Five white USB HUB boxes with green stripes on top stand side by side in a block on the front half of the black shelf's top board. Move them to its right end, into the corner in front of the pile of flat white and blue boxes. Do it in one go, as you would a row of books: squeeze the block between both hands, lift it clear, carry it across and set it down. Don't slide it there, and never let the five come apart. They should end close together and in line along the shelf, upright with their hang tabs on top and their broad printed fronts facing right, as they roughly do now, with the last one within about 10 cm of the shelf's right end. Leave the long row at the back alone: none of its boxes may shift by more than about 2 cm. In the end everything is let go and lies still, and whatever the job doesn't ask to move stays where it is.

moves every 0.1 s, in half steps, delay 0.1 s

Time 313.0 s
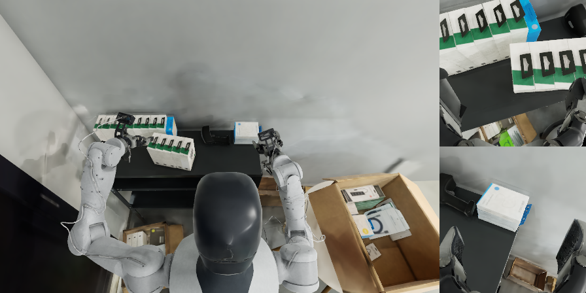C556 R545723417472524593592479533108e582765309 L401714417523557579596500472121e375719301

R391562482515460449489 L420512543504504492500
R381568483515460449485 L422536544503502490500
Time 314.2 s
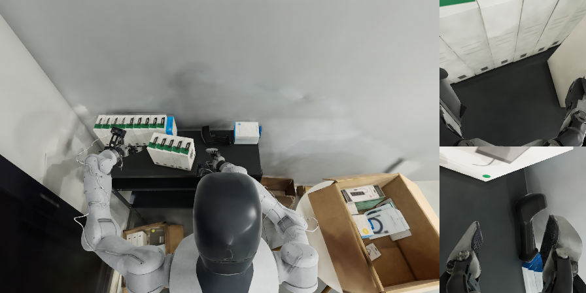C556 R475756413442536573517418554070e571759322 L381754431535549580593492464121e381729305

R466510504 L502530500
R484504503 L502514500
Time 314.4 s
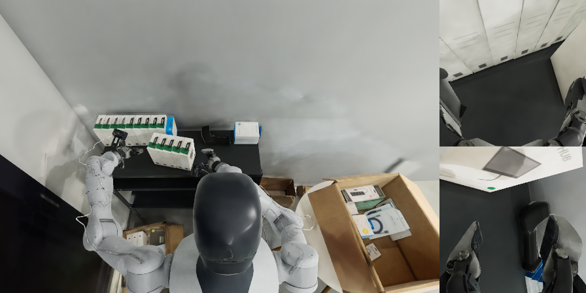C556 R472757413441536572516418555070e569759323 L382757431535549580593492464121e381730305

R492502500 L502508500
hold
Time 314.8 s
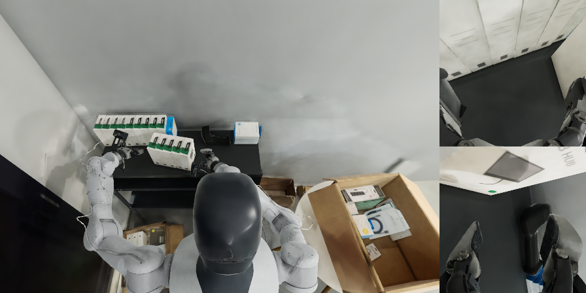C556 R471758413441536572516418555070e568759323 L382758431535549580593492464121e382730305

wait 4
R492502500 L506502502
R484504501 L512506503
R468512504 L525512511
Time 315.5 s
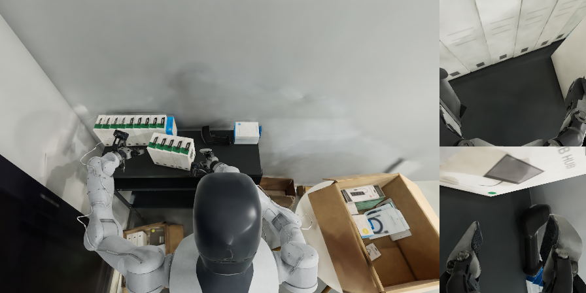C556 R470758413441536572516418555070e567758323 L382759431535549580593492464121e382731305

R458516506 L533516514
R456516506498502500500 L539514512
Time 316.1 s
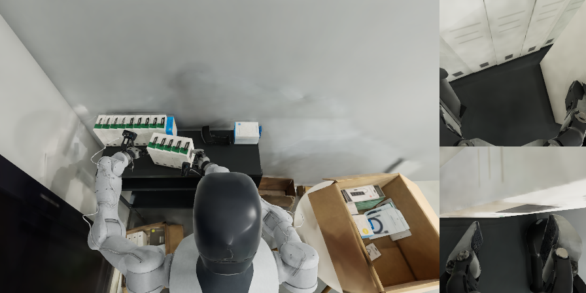C556 R459761416442537573517418555070e558757325 L391762433535549580593492464121e384734306

R488500499 L510498497
R490500497 L510498497
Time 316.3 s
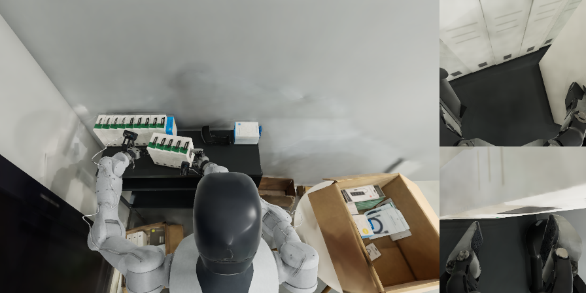C556 R458761416443537573517418555070e557757326 L392762433534549580593492465120e383734305

R492500496 L510498499
R492500494 L510498499
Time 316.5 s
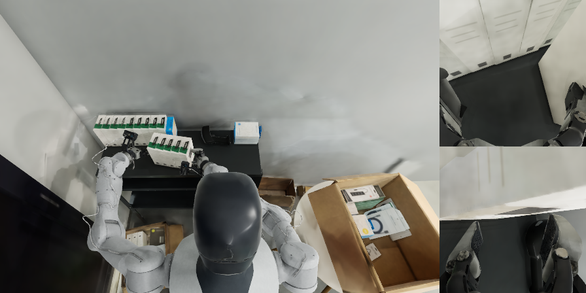C556 R458761416443537573517418555070e557757326 L392762433534549580593492465120e383734305

R490500495 L510498499
R492500494 L510498499
R492500494 L510498499
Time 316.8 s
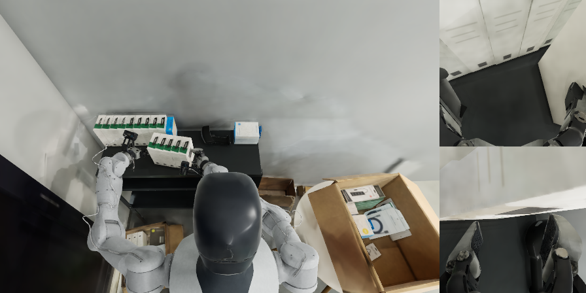C556 R458761417443537573517418555070e556756326 L392762433534549580593492465120e383734305

R492500494 L510498499
R492500494 L510498499
R492500494 L510498499
R492500492 L510498499
R492500492 L510500499
R492500494 L510500499
R492500494 L510498499
R492500492 L510498499
R492500492 L510500499
R492500494 L510500499
R492500492 L510498499
R485500489 L516500499
R477500487 L522500501
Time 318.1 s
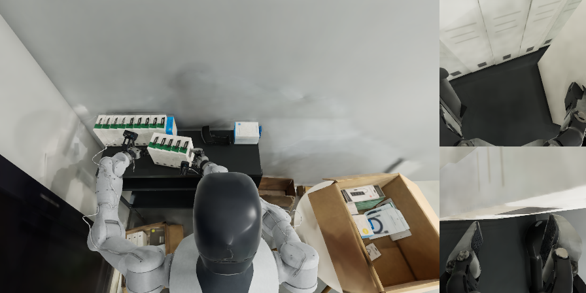C556 R458761417443537574517418554070e556756326 L392762433534549580593492465120e383734305

R475484485 L524484501
R475470483 L526468499
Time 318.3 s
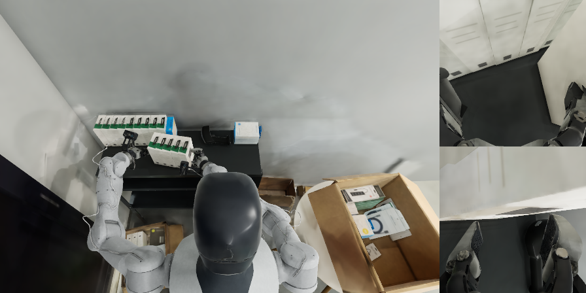C556 R458761417444537574517418554070e556756326 L392762433533550580594492466119e383734304

R477444483500494502500 L526444501502506498500
R477420485502494504500 L524420505504506496500
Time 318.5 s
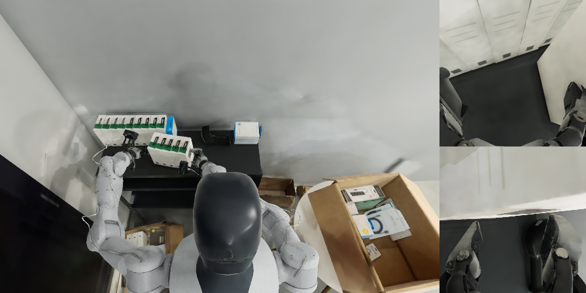C556 R458760416445539574516418555070e555756327 L392761432532552579594492467118e383733304

R477424487502494506500 L524424507506506496500
R477442487502494506500 L522440505506506496500
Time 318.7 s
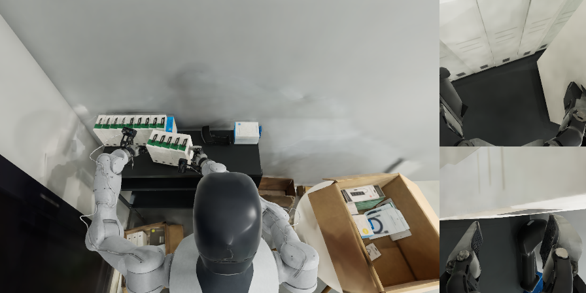C556 R458754416445539574516418555070e554754328 L392754433533552579594492467117e382732305

R479464487502494506500 L524466503504506496500
R477476487502494506500 L524476503504506498500
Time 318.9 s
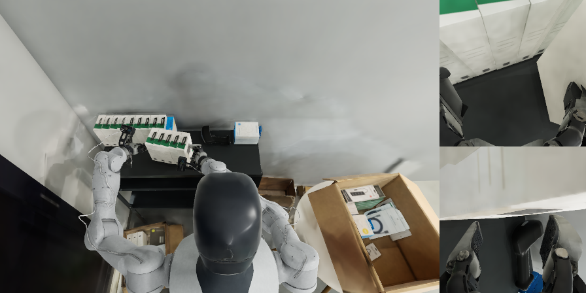C556 R458750417445538574516418555070e553753329 L392751433533551579594492466117e382731305

R479482485500494504500 L524484503504506498500
R479484485500496504500 L524484503504506498500
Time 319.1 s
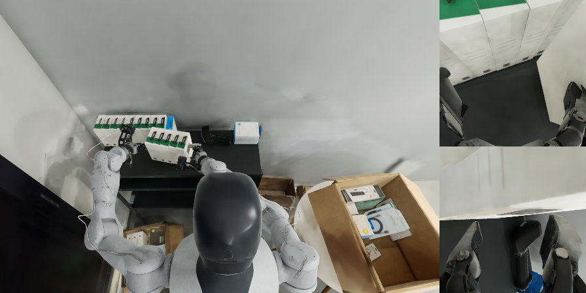C556 R457750417445538574516418555070e553753329 L392750433533551579594492466117e382730306

R479484485500496504500 L524484503504506498500
R479484487500494506500 L524484503504506498500
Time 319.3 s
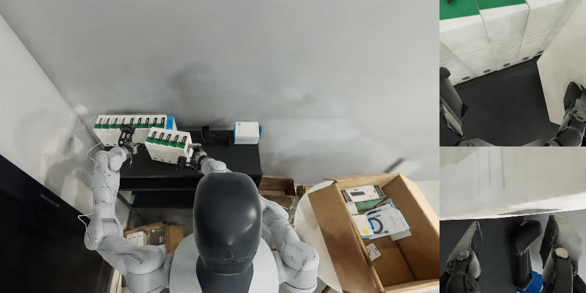C556 R458750416445538574516418555070e553753329 L392750433533551579594492466117e382730306

R479484487502494506500 L524486503504506498500
R479484485502494504500 L524486501504506496500
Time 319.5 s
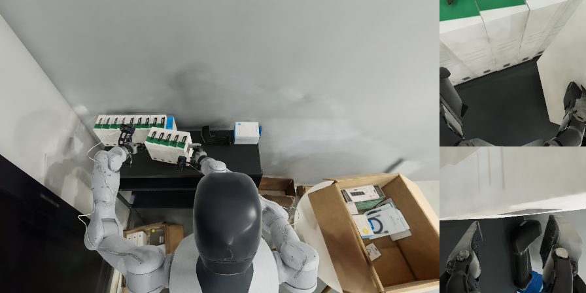C556 R457750417445538574517418555070e553753329 L392750433533551579594492466117e382730306

R479486485500494504500 L524488501504506496500
R479486485500494504500 L524488501504506498500
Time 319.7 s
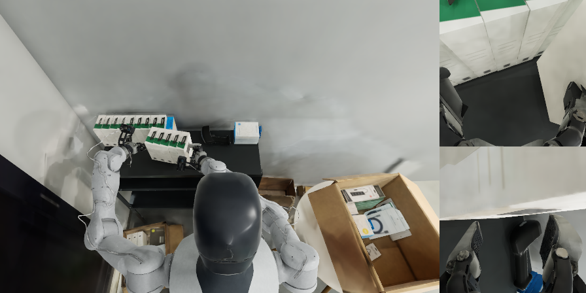C556 R457750416445538574517418555070e553753329 L392750433533551579594492466117e382730306

R479484487500494504500 L526486503504506498500
R479484487500494504500 L526486503504506498500
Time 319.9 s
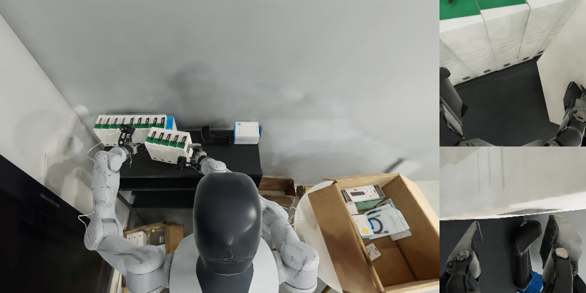C556 R457750416445538574516418555070e553753329 L392750433533551579594492466117e382730305

R479484487502494504500 L526486503504506498500
R479486487502494504500 L526486503504506498500
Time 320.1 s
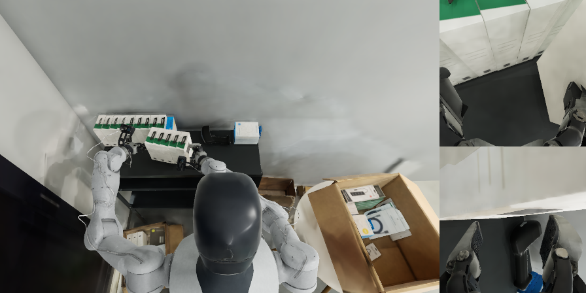C556 R457750416445538574516418555070e553753329 L392750433533551579594492466117e382730305

R479486487500494506500 L526486503504506496500
R491484486500494506500 L536486500504504496500
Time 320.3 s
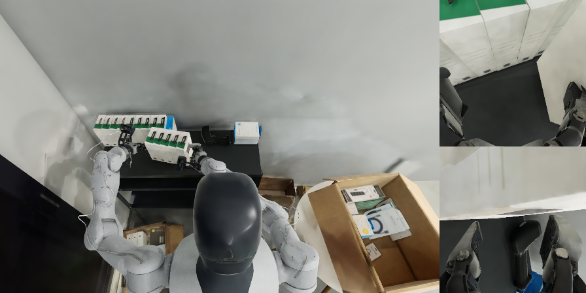C556 R457750417445538574516418555070e553753329 L392750433533551580594492466117e382730305

R503484488500494504500 L548484499504504498500
R531482490502492504500 L576482496504504498500
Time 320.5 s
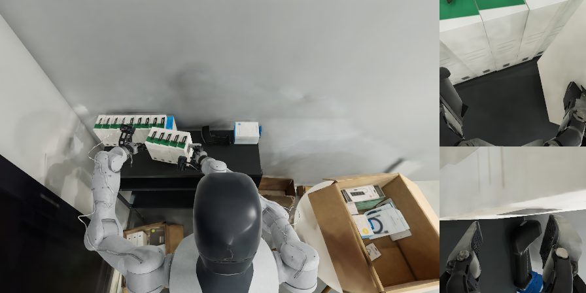C556 R458749416444538574516418555070e554753329 L393750433532551580594492468117e382731305

R551480489500490504500 L594480493504502498500
R582482493500488504500 L623482487504502498500
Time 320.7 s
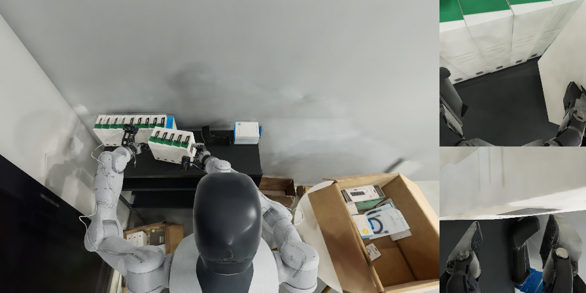C556 R464749416443538573515418555070e559754328 L398749432530551581595492469117e382732304

R600482494502486504500 L641482486504500498500
R618488499502488504500 L659486481504500498500
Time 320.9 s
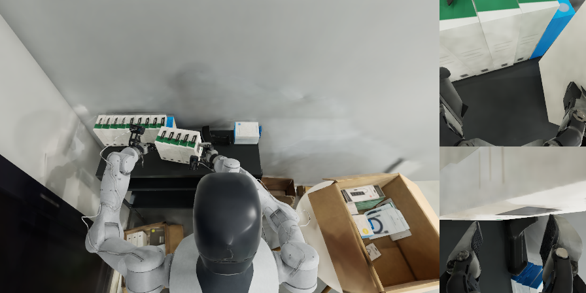C556 R473748416440538571514418556070e568755327 L408749432528551582596492472117e383734303

R622490499500488504500 L665488479504498496500
R624490499500488502500 L669488476502500496500
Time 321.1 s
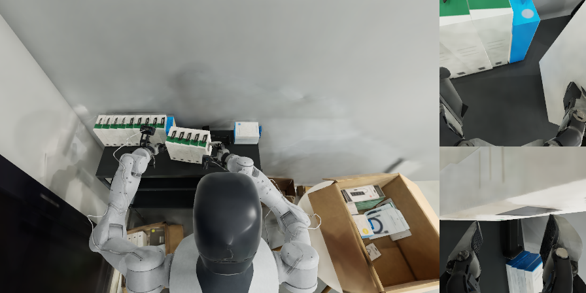C556 R487748417438538569512418556070e579754324 L420748430524550583597493476117e385737304

R624490499500486502500 L671488474502500498500
R624488499500486504500e606456464 L671486474504500498500
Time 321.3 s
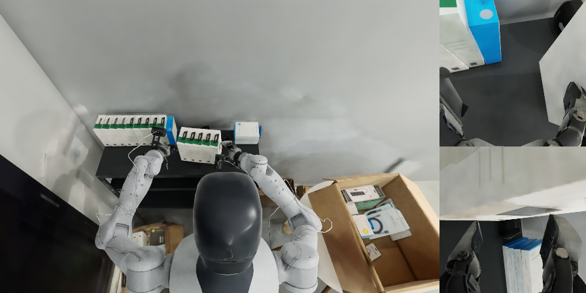C556 R501748418435538566510418557070e590752321 L434749428521551584598492480117e389740307

R624490499500488504500e602446460 L673486472504500496500
R618492499502488502500 L669490472502502496500
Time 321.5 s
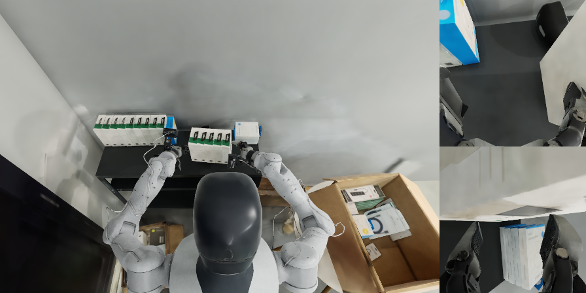C556 R515748419433538563508418557070e600748317 L448749427517550585598493484117e395742311

R612494500502488502500 L663492473502502498500
R578516498500490504500 L629512477
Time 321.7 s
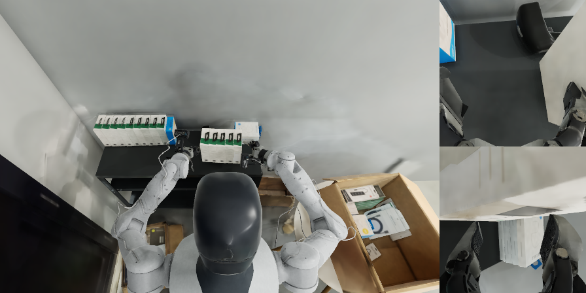C556 R528748419431538561505418557070e608743313 L461749425515550585599492487117e401744316

R548536495500492504500 L599534480502506496500
R505544488498492504500e513492489 L555546487
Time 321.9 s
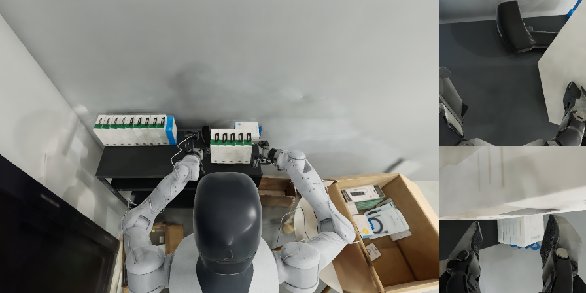C556 R538750420430538561505417556070e612740310 L471751424515549586599492487117e406745318

R485542487498494504500e506496496 L537544490500506498500
R473528486498492506500 L526530493e521526485
